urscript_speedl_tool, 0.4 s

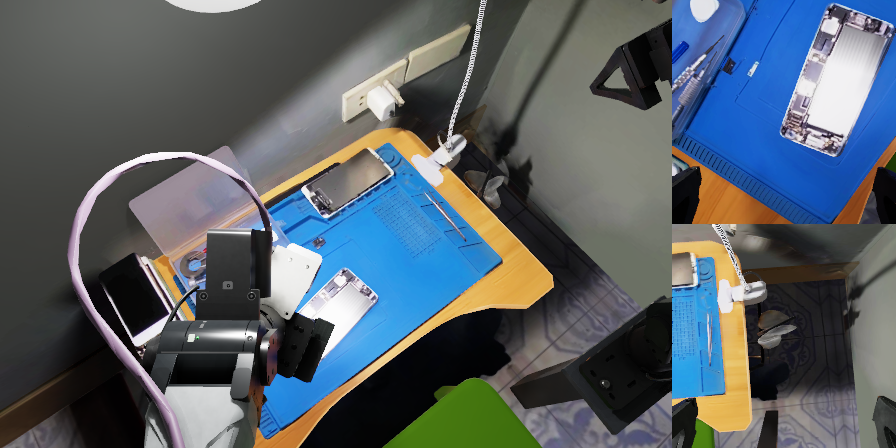R 336 401 385, -24 88 41, 85 -2 53, 90. L -75 571 139, 7 94 35, 92 8 -39, 90. Camera 707, 0 90 43, 100 0 0

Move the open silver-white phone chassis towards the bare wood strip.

speedl(in_tool([0.000, 0.000, 0.000, 0.00, 0.00, 0.00]), a=5) # right
rq_move(0) # right
speedl(in_tool([0.055, 0.051, 0.102, -0.15, -0.06, 0.39]), a=5) # left
rq_move(0) # left
